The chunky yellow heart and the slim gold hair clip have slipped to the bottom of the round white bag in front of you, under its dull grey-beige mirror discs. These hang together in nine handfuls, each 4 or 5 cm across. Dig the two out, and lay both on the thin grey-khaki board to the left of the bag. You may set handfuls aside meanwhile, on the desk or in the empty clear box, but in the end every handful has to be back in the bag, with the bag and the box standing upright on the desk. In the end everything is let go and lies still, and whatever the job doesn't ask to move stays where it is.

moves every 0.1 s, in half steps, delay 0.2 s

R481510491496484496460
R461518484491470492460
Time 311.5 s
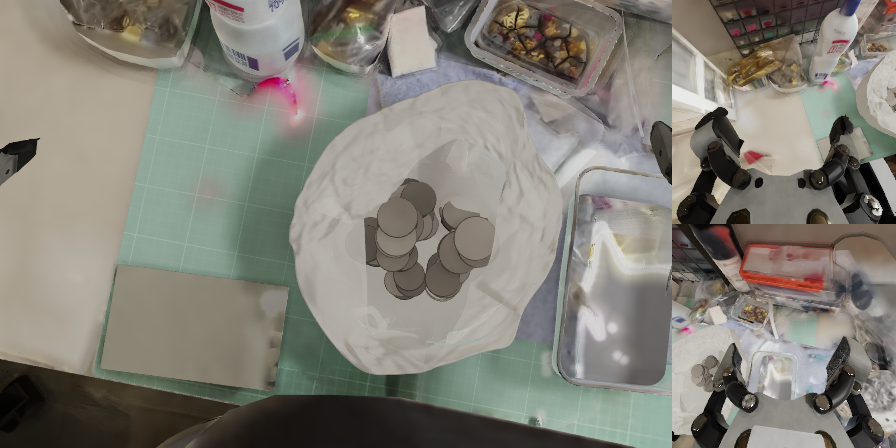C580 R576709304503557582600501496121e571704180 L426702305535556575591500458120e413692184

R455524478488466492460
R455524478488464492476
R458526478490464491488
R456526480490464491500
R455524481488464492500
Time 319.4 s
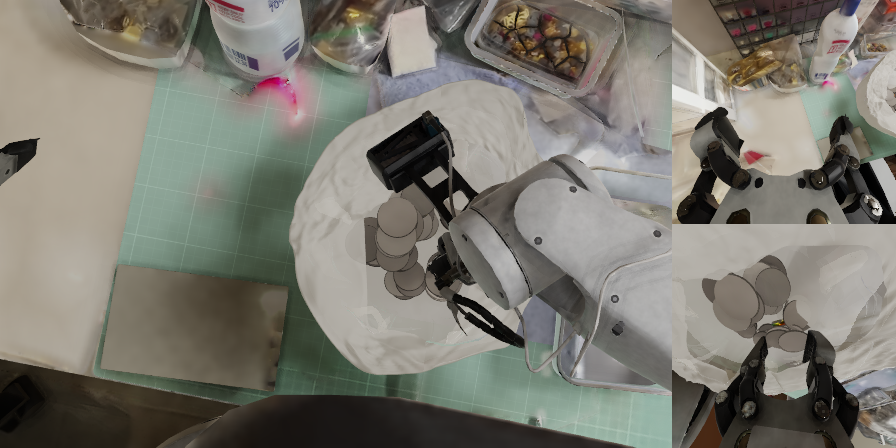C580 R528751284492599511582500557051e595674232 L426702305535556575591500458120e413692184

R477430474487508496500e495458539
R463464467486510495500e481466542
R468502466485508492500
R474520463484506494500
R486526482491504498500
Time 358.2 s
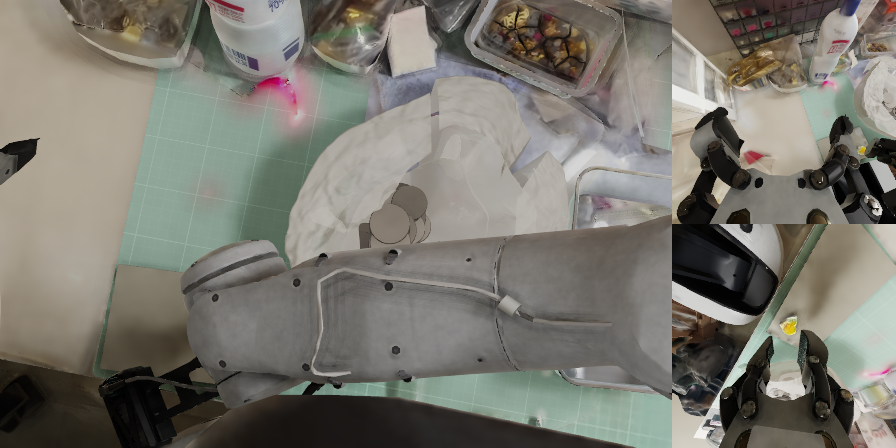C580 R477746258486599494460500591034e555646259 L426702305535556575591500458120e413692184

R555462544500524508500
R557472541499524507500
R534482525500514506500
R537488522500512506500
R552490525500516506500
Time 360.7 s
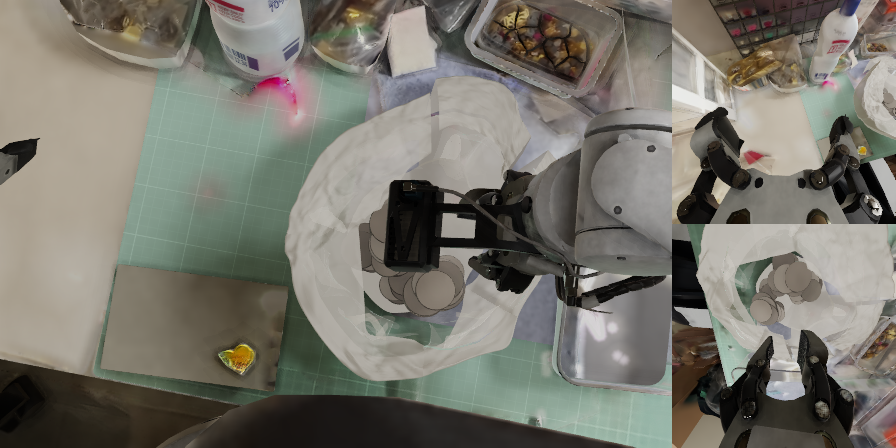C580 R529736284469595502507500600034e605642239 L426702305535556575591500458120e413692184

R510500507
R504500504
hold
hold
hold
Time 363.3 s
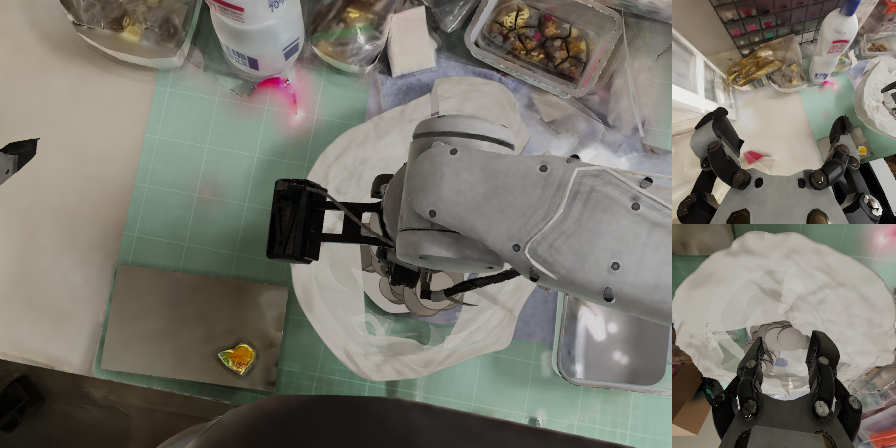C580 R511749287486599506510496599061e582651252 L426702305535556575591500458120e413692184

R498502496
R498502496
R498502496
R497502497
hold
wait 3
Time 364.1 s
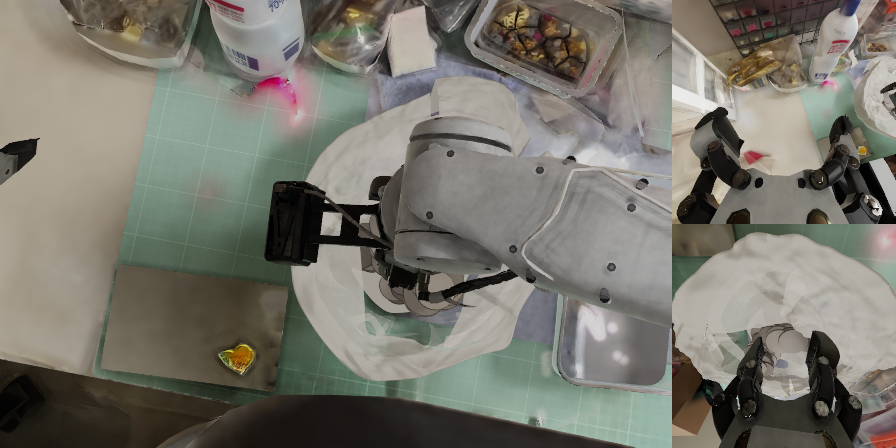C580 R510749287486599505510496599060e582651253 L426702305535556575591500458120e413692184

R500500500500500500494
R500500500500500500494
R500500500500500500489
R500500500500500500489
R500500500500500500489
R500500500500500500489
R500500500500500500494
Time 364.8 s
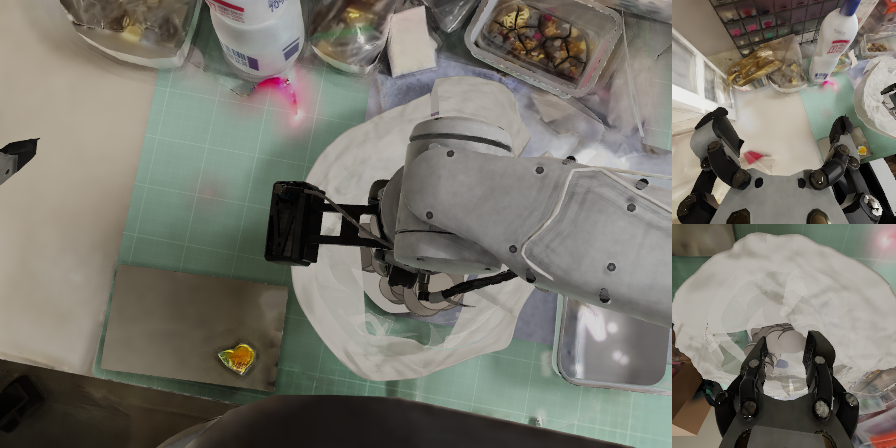C580 R510749287486599505510496599051e582651253 L426702305535556575591500458120e413692184

R500476500500500500494
R500454500500500500494
R516446506501486499504
R532454510501472499500
R542474510501468499500
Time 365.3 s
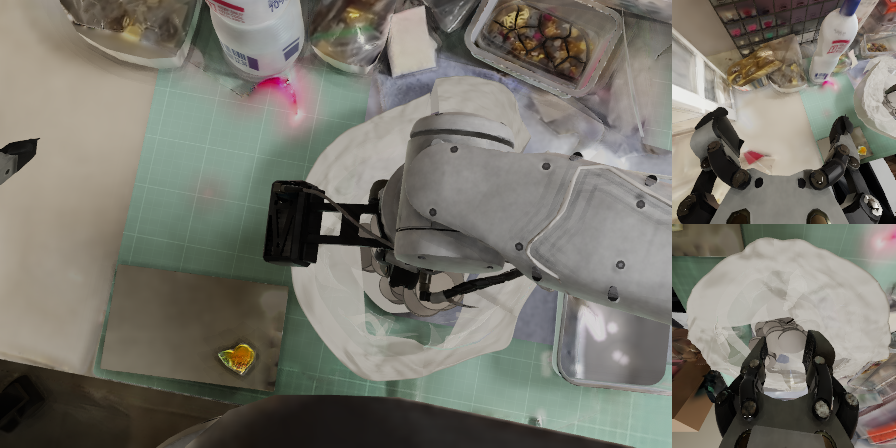C580 R511743286486599504505497600051e584648252 L426702305535556575591500458120e413692184

R541488508500470497500
R541496505500470497500
R541496508501468499500e522498487
R544500507500468497500e522500487
R539502508499470499500
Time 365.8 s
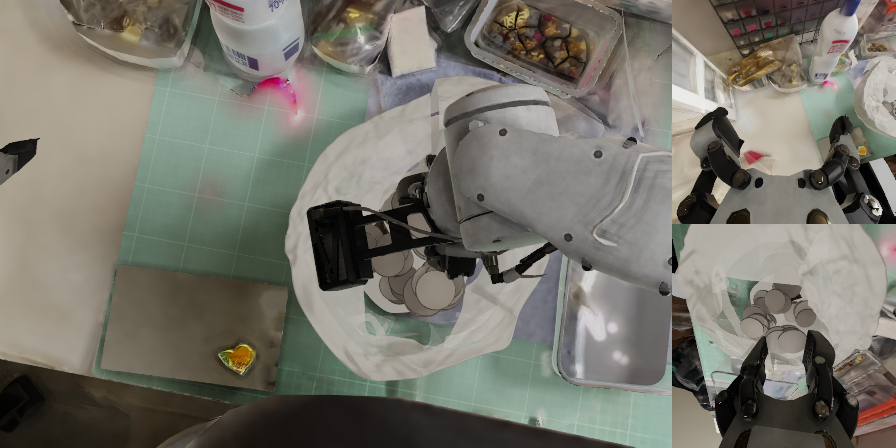C580 R521740287488599500474497597051e589644251 L426702305535556575591500458120e413692184

R537524506499472499500
R537542506499476499500
R528542498499482499500
R514536499499492499500e486492509
R503532500e480484514
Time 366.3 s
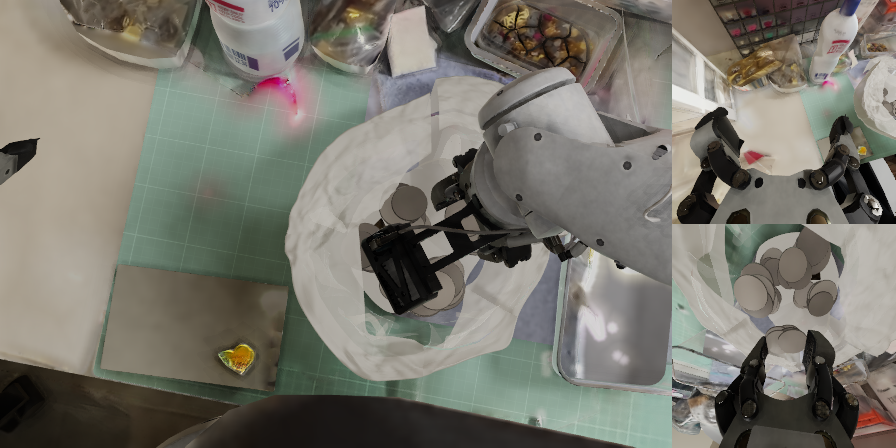C580 R530747288489599495451499587051e591646249 L426702305535556575591500458120e413692184

R506524505
R503516505
R501514501
R499514499e485484511
R500516500e482480514
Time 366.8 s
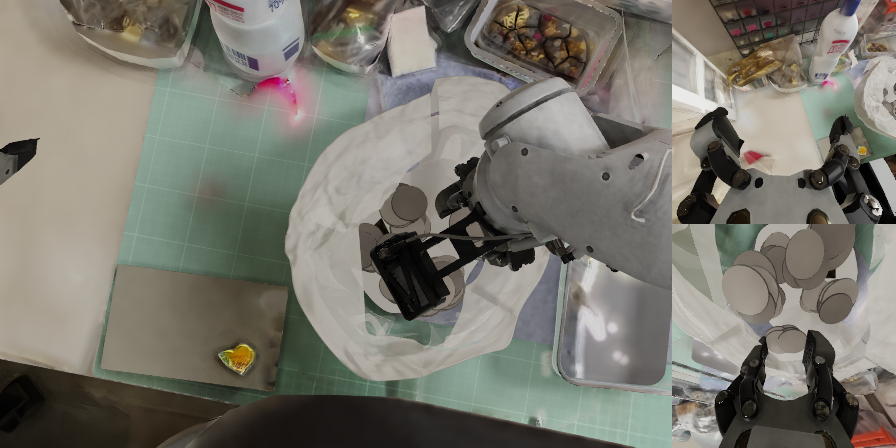C580 R530752288490599495450499587051e588646251 L426702305535556575591500458120e413692184

R503510505
R505510507
R500510503
R500508500e492490506
Re492488506
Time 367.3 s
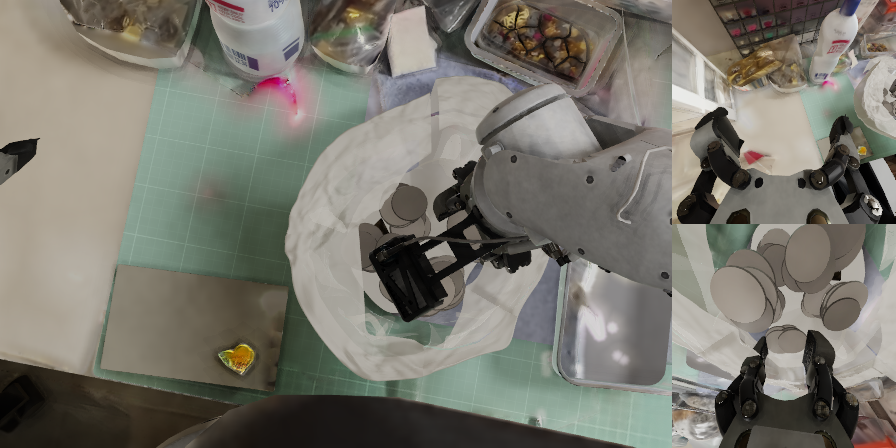C580 R530756288490599495450499587051e586644252 L426702305535556575591500458120e413692184

R503496505
R502496504
R500496503
R500498503
hold
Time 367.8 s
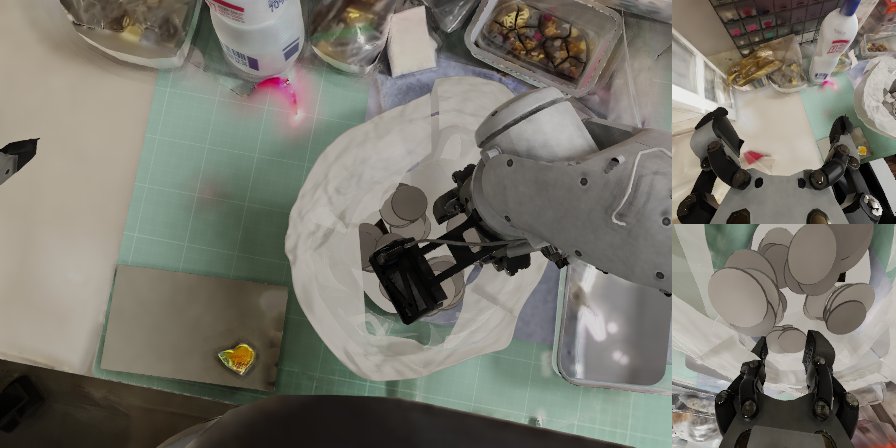C580 R530756288490599495450499587051e585644253 L426702305535556575591500458120e413692184

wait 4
R500500500500500500514
R500498500500500500509
R500460500500500500505
R500420500
R493432505501484501500e500442503
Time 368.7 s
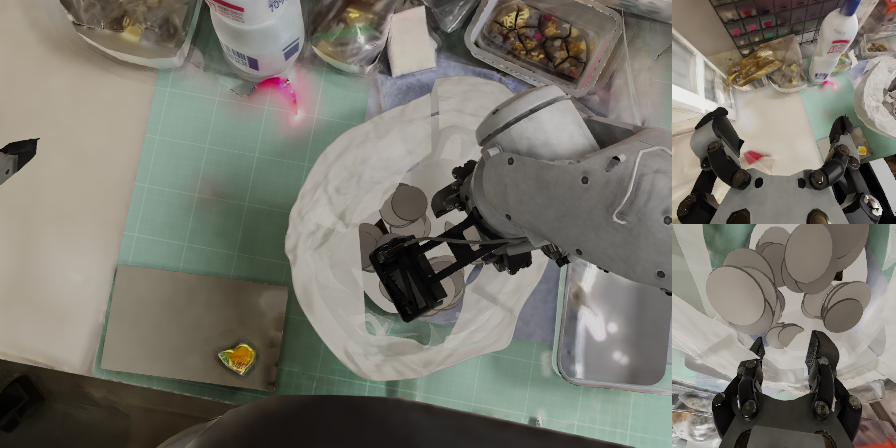C580 R530751287490599494451500587060e585640253 L426702305535556575591500458120e413692184

R486468504499468501500e479460511
R490490496496462499500
R489490501497464500500
R487490502496466502500e464474513
R483488501496464502500e453466517
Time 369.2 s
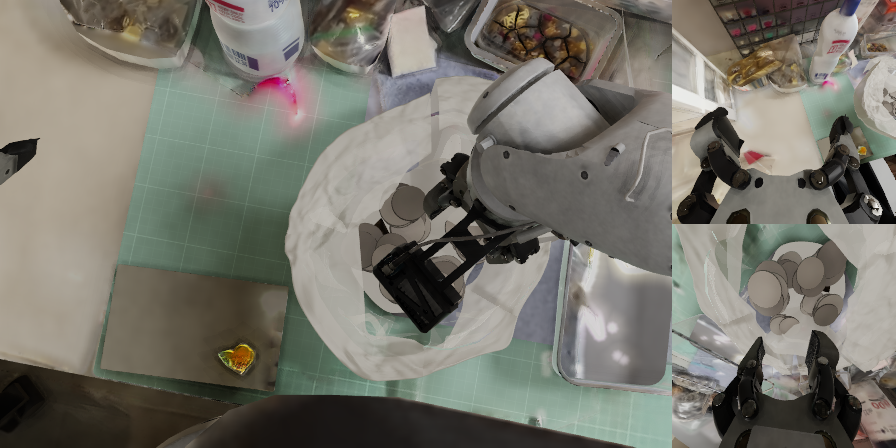C580 R528744287490599490431500572060e582633255 L426702305535556575591500458120e413692184

R493488505497462497500
R490488502497464497500
R489490501499464499500
R487490502497464500500e440464510
R489490501496464499500e434462508
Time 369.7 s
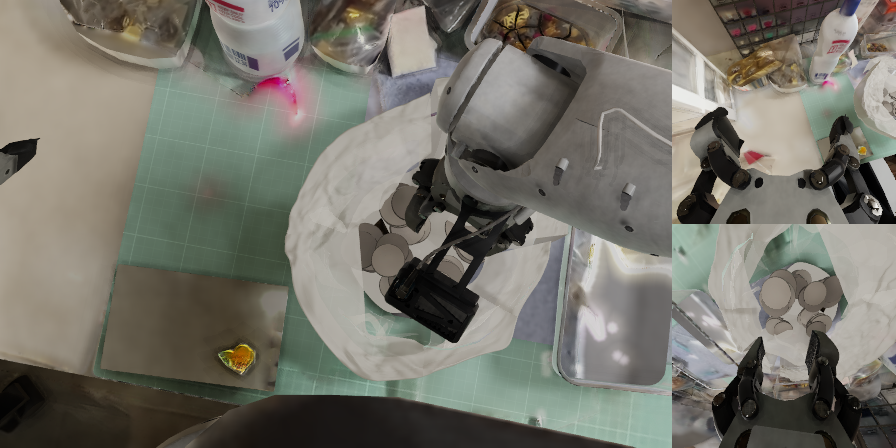C580 R524741286493598483411502545060e573627257 L426702305535556575591500458120e413692184

R495488506498462496500
R492490503497464500500
R489490503497464500500
R489488503497464500500
R487488502497464500500
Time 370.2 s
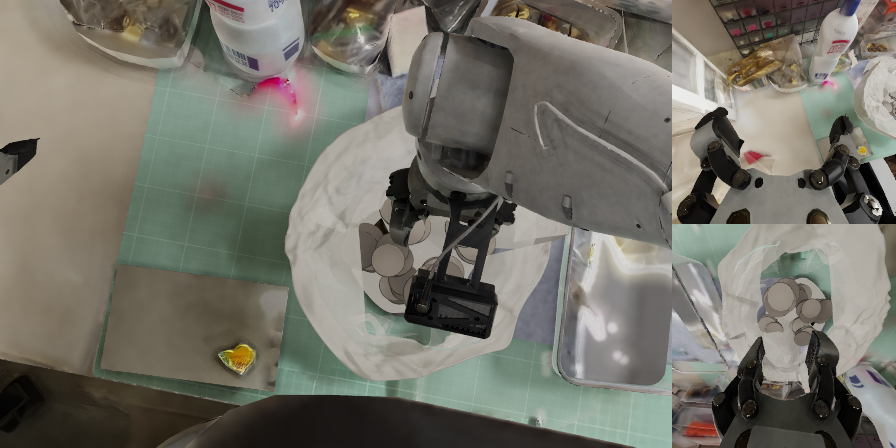C580 R521739286499597478401502513060e561622259 L426702305535556575591500458120e413692184

R487490502497464500500
R487490502497464500500
R487490502497464500500
R487490502497464500500
R486490501497464500500
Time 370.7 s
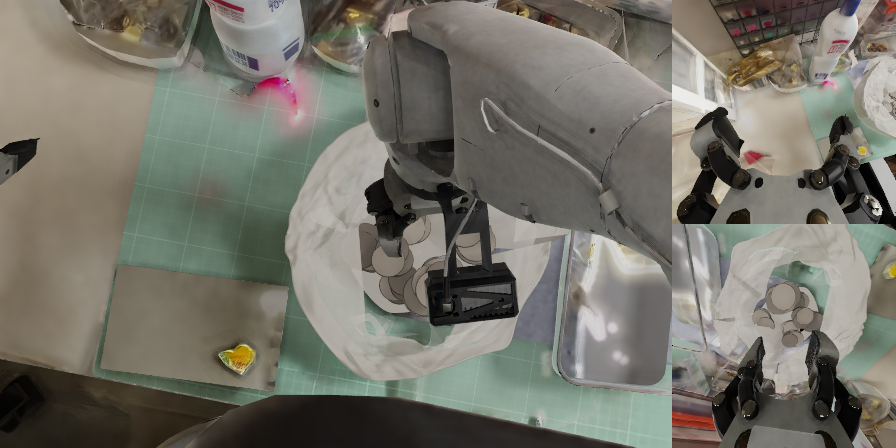C580 R517736285505597475402500480060e554620259 L426702305535556575591500458120e413692184

R485488502497464500500e487508502
R492492503499478499500e499510501
R490500499
R496502499
hold
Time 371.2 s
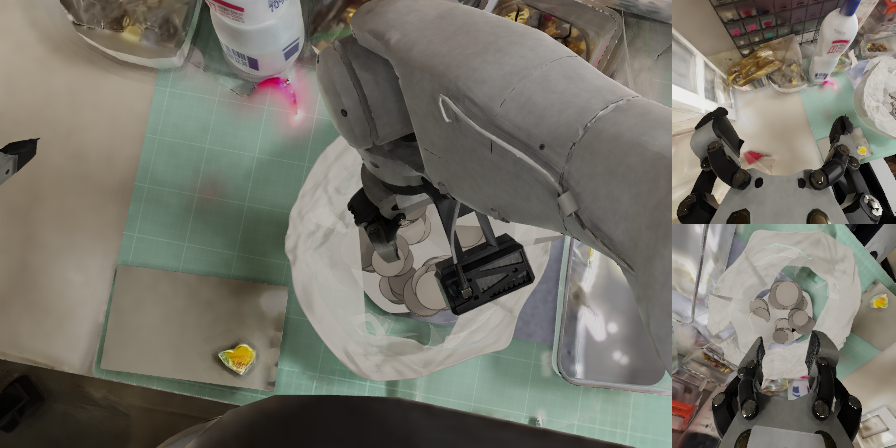C580 R515734286512596475409500458060e550621259 L426702305535556575591500458120e413692184

hold
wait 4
R488516492507502507485
R476530481516502512485
R479542473513500512491
R485546478510500509500
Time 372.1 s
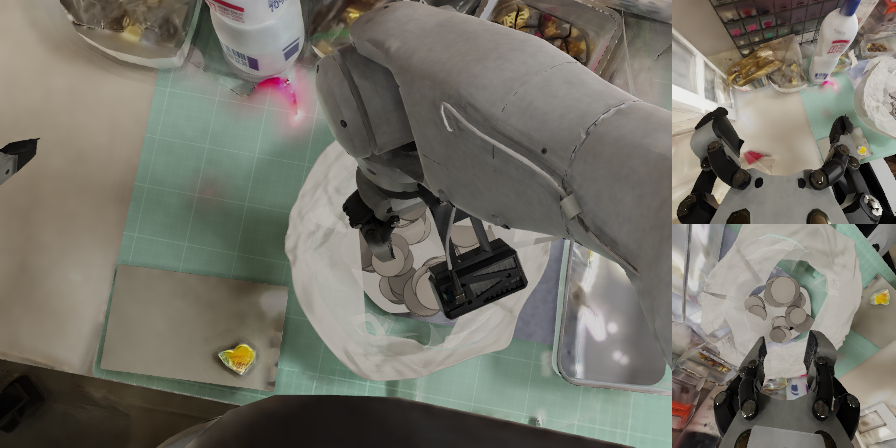C580 R512738285507598481409499459047e552622259 L426702305535556575591500458120e413692184

R492534488506500505500e523528504
R498530490e517532505
R498530496
R500530497
R503522500
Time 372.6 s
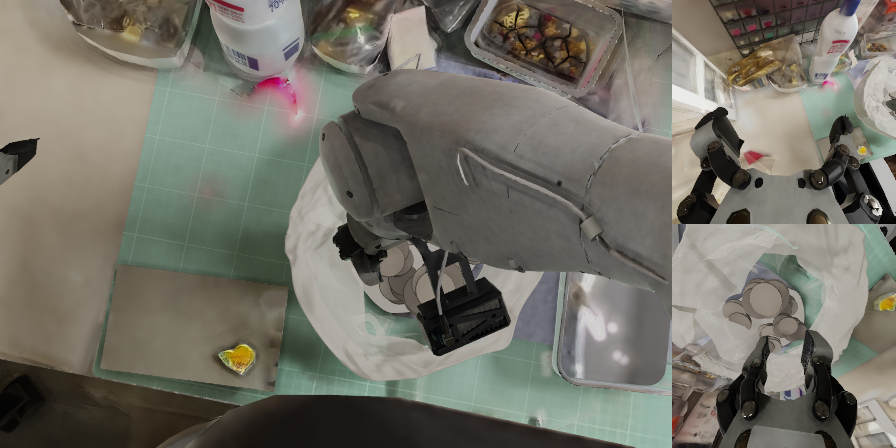C580 R510747282503599486409496458046e555627260 L426702305535556575591500458120e413692184

R503520500
R501518501
R501516501
R500516500e507520501
R503512500e510518501
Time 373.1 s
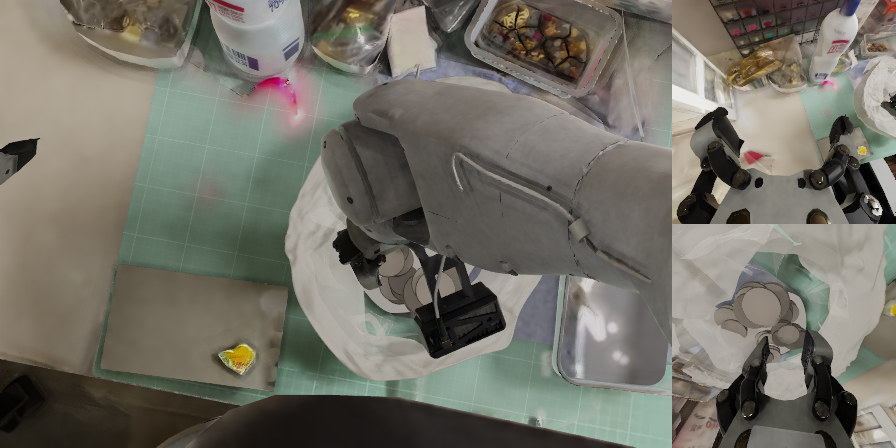C580 R510751282503599486409496458046e555631260 L426702305535556575591500458120e413692184

R500510497
R500510500
R501508501
R503504500
hold
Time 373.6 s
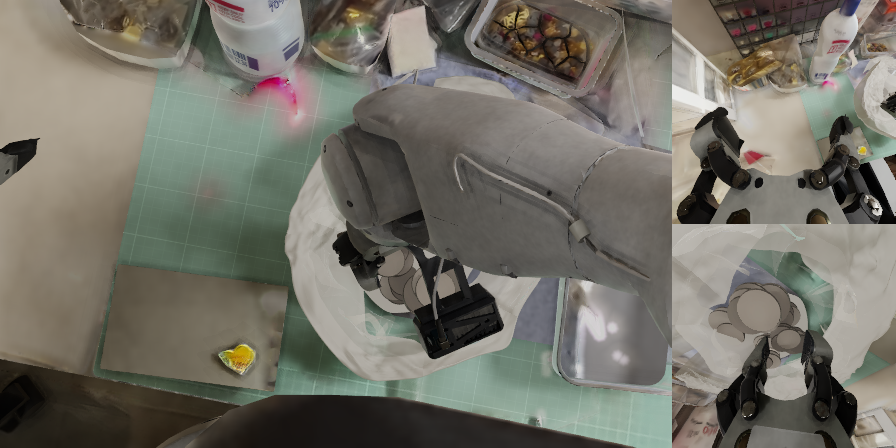C580 R510753282503599486409496458046e555634260 L426702305535556575591500458120e413692184

hold
R503500500500500500494
R503500500500500500494
R501500499500500500489
R500500500500500500489
R501500501500502500489
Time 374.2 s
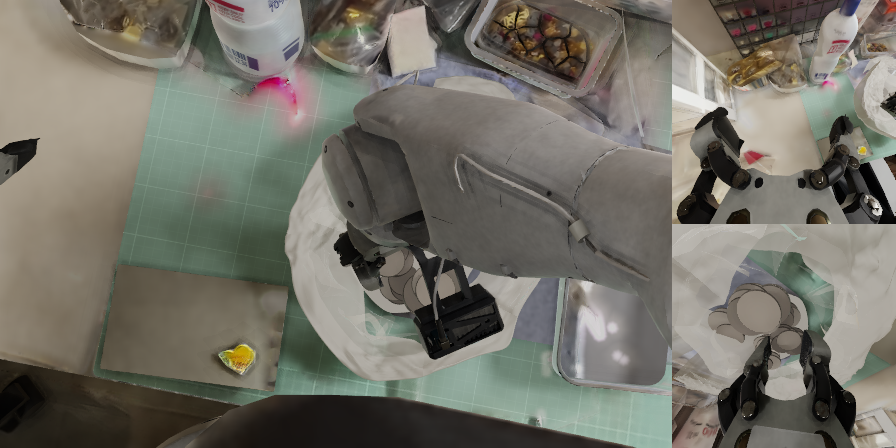C580 R510753282503599486409496458038e555634260 L426702305535556575591500458120e413692184

R501500501500502500489
R501500501500500500494
R499500501500500500494
R499500501500500500494
R500500500500500500504
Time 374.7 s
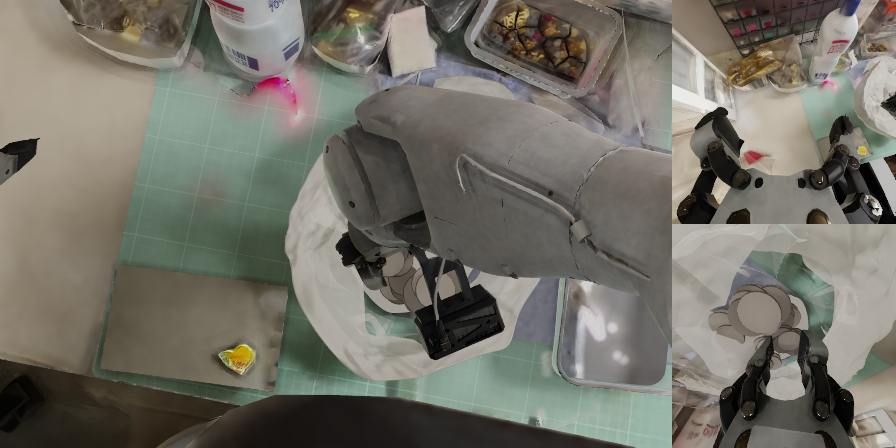C580 R510753282502599486409496459034e556633260 L426702305535556575591500458120e413692184

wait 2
R499460499
R499420499
R518422513503512500500
R539448516505524497500
R550478516505530497500
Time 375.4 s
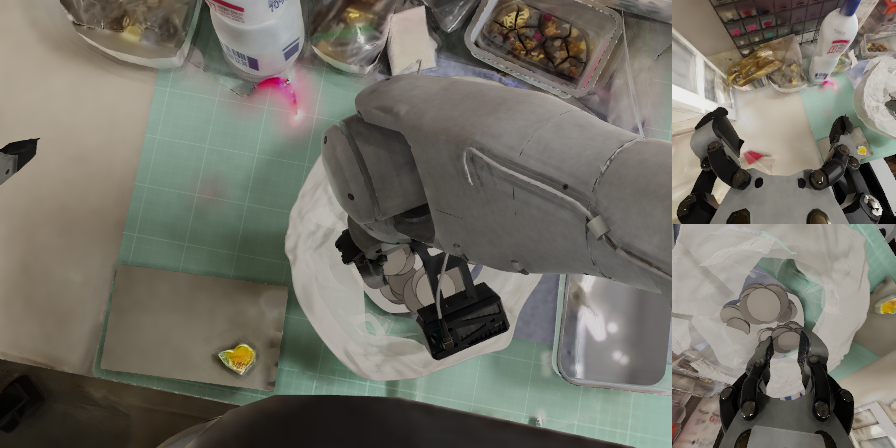C580 R511743282502599485408497462034e559627260 L426702305535556575591500458120e413692184

R546490514504530498500
R549498514503530497500
R549498514504530498500
R549512514504530498500
R545524513503528497500
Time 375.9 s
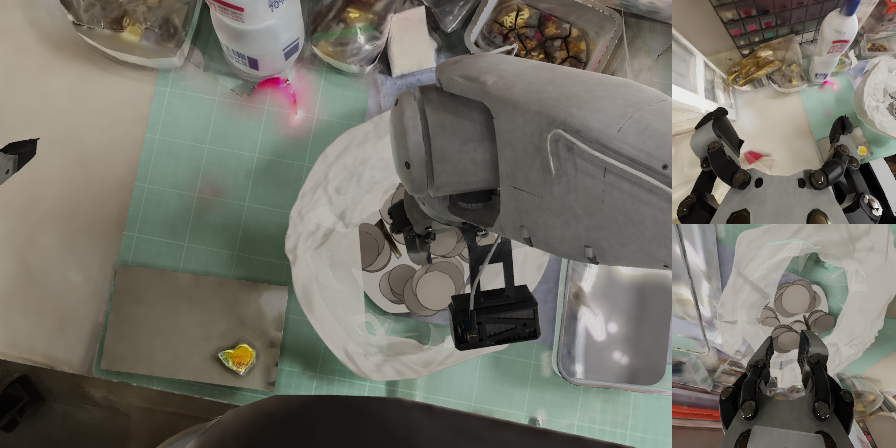C580 R524740286502599489401501488034e569624258 L426702305535556575591500458120e413692184

R529524507501518499500
R513526504501508499500
R504528501
R501530499
R500522500
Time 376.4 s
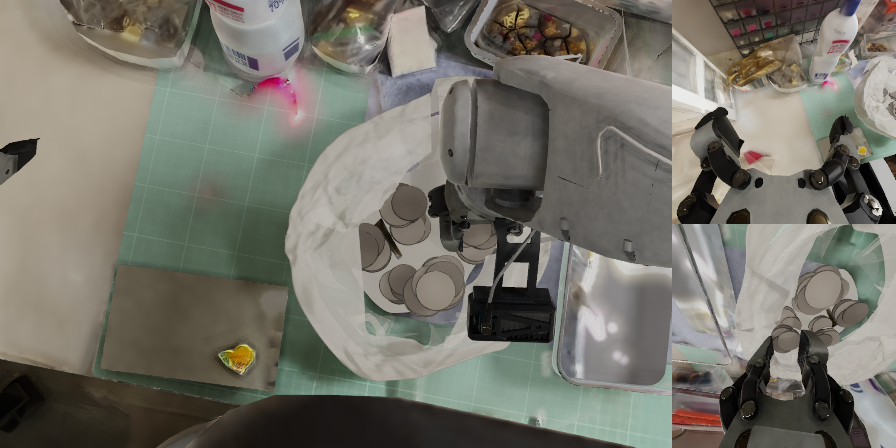C580 R530746288502599490400502501034e574628257 L426702305535556575591500458120e413692184

R500516500
R499516501
R500516500
R500516500e487504502
R500514500e487502502
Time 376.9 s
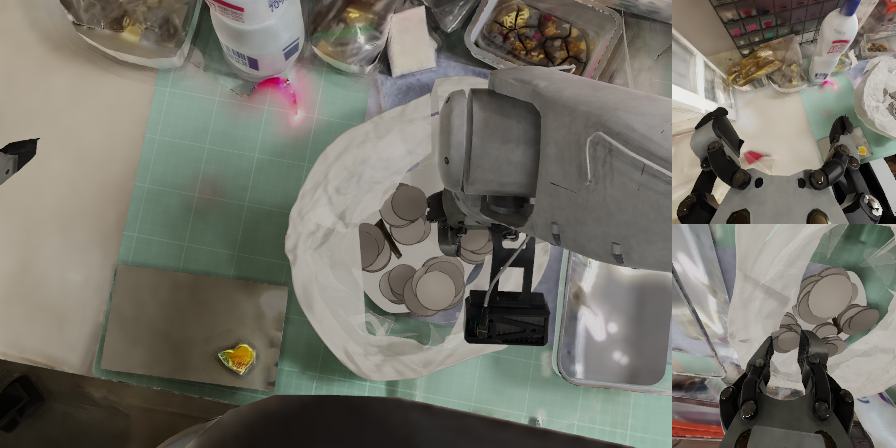C580 R530750287502599490400503502034e572631258 L426702305535556575591500458120e413692184

R502512504
R502506504
hold
hold
hold
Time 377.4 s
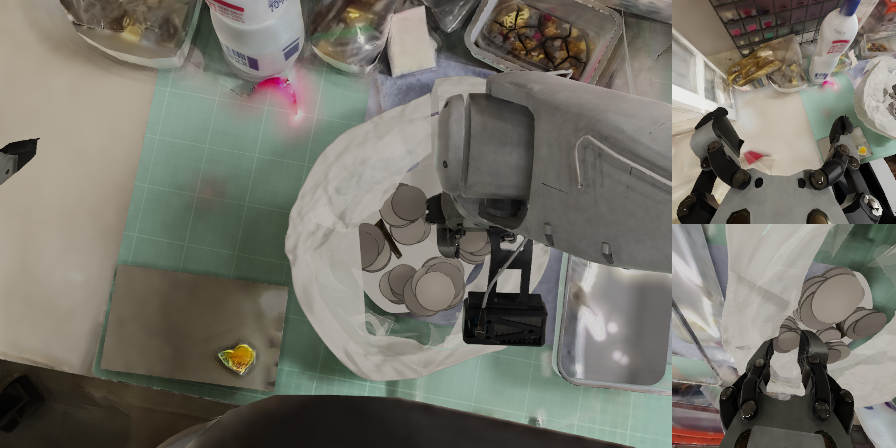C580 R530752288502599490400503502034e571632258 L426702305535556575591500458120e413692184

R500502500500498500514
R500500500500498500509
R500466500500500500505
R500432500
R473424521495494503500
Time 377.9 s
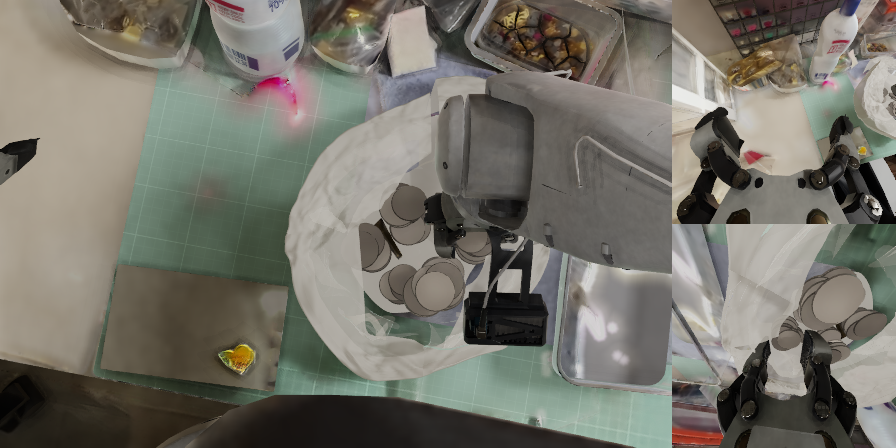C580 R531751287503599489400503501043e569630258 L426702305535556575591500458120e413692184

R447434536489490503500
R433442548489488503500
R436444547489486503500
R462466533494492500500
R487488515
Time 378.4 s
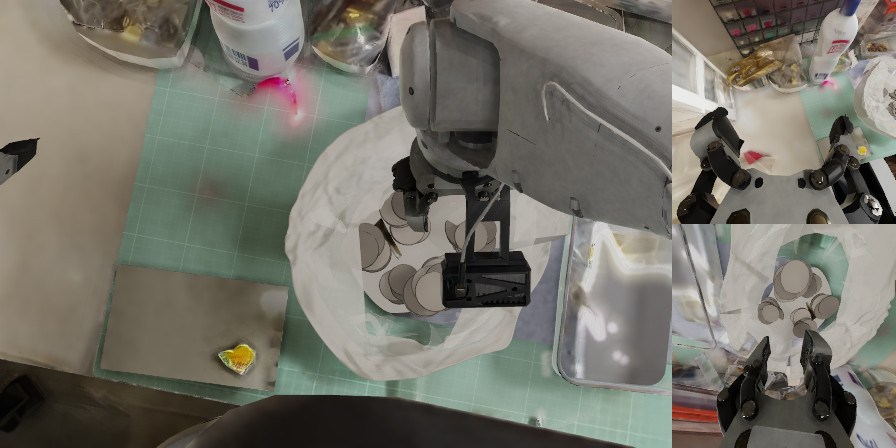C580 R519735293501598479400500493043e563624259 L426702305535556575591500458120e413692184

hold
hold
hold
R490528502505500507513
R479556505508500512513
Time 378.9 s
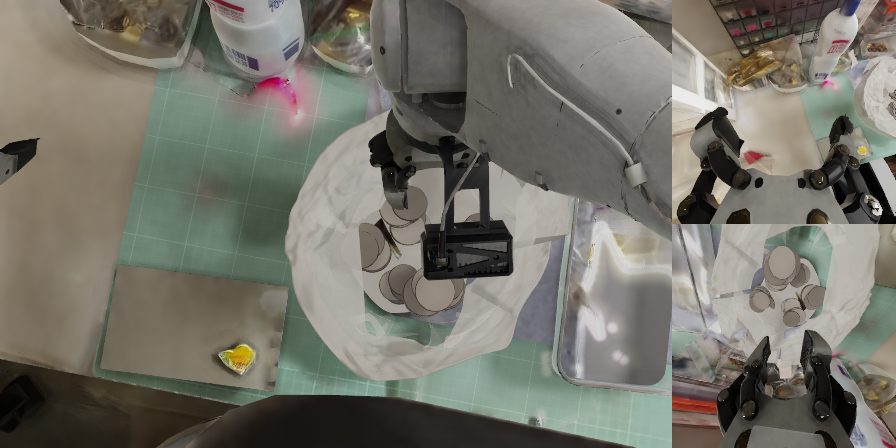C580 R517733295502598479400500492043e558625259 L426702305535556575591500458120e413692184

R483544498503500508509
R487538499502500507500
R489540506506500508500
R490544499505500507500
R494526500
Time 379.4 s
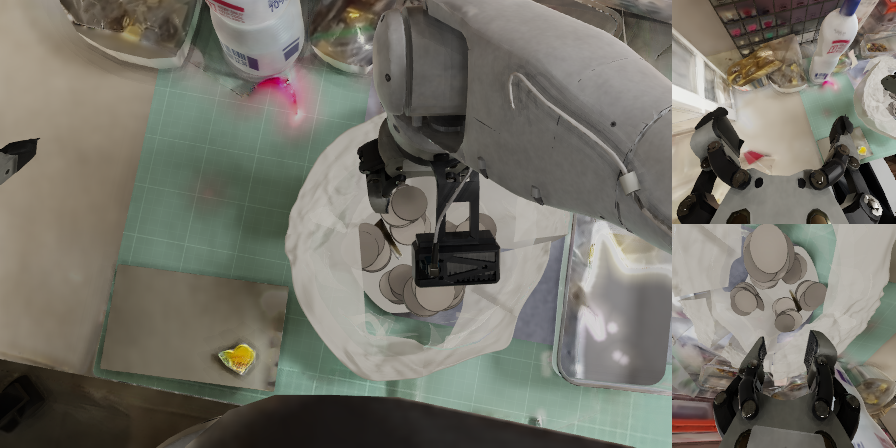C580 R514745296495599484401493491055e559631260 L426702305535556575591500458120e413692184

R496520502
R499522504
R500524500
R500516500
R499512501
